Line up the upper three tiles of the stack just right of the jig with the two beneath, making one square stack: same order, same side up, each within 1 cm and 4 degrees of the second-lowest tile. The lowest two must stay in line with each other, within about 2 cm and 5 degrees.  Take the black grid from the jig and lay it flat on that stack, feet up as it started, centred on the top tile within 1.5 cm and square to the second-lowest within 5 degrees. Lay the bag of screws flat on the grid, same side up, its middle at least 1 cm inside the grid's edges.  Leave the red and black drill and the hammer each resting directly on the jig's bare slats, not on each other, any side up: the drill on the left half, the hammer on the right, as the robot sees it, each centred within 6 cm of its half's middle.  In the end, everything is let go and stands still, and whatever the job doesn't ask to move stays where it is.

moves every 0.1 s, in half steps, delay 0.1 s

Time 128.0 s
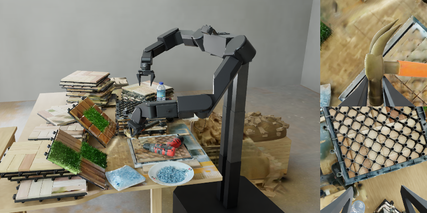C519 R477656792493591459401500516072e528577858 L462686663471592525563499577020e550630631

L520520536499536497490
L520526534497534495490
L521530530496532494490
L520528542497536495490
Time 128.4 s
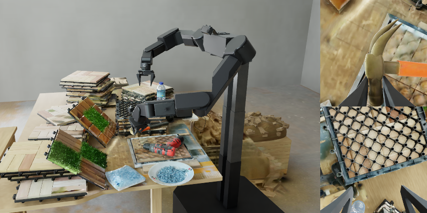C519 R477656792493591459401500516072e528577858 L466687669477592531581501558020e547626631

L518524553499538496490
L516532547499534496490
L516540541497532495490
L514550526496520494490
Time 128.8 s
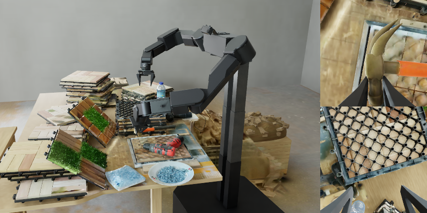C519 R477656792493591459401500516072e528577858 L469691678485592537594502534020e541623635

L509552516497508495490
L511538506
L510536501497500495490
L506536506
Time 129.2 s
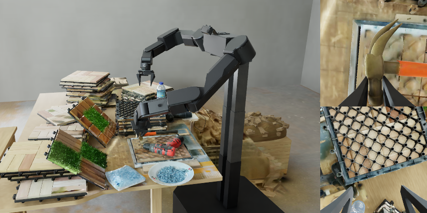C519 R477656792493591459401500516072e528577858 L470697680488592537596501528020e538622639

L509540505496500494490
L508530507497500495490
L508526507
L507526504
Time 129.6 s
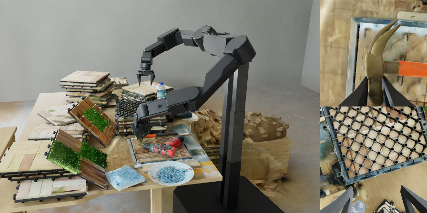C519 R477656792493591459401500516072e528577858 L469701680488592537596501528020e537622641

L509530505
L506528506
L506526508
L506520506
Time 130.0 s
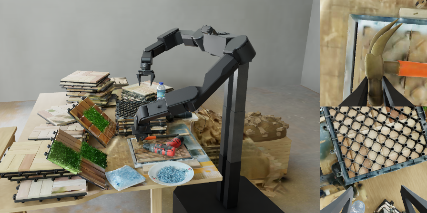C519 R477656792493591459401500516072e528577858 L470704680488592537596501528020e536622642

L507514504
L505512504
L505512504
L505510504
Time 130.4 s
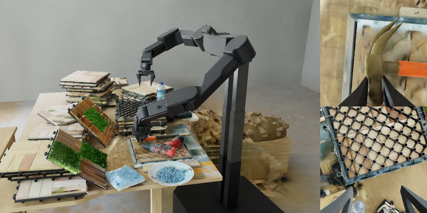C519 R477656792493591459401500516072e528577858 L470704680488592537596501528020e535622643

L506510506
L504508506
L505506504
L504506501
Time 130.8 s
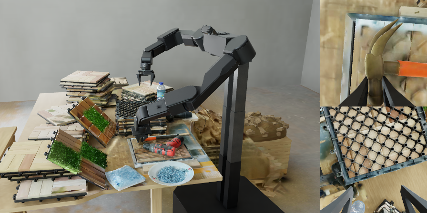C519 R477656792493591459401500516072e528577858 L470705681489592537596500528020e535622644

L504504501
L504504501
L504504501
L504504501
hold
L502502501
L504502501
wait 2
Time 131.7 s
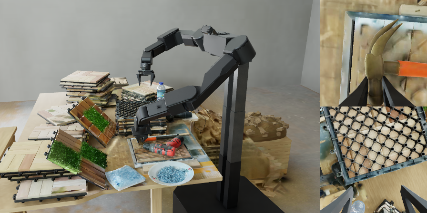C519 R477656792493591459401500516072e528577858 L470706680489593536596500528020e535622644

hold
L500500500501500498530
L500500500500500500530
L500502500500500500526
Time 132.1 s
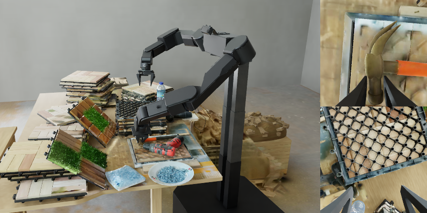C519 R477656792493591459401500516072e528577858 L470705681489592537596500528034e535622644

L501502498500500500506
L502502494
L501502496
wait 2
L501502496
L501482496
L501460498
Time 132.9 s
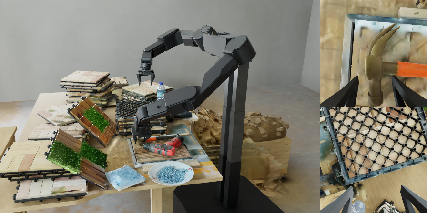C519 R477656792493591459401500516072e528577858 L470706681490593535596500527049e535622643

L494428513507500504500
L495420496504498506500
L496424467498494512540
L496430450490494518540
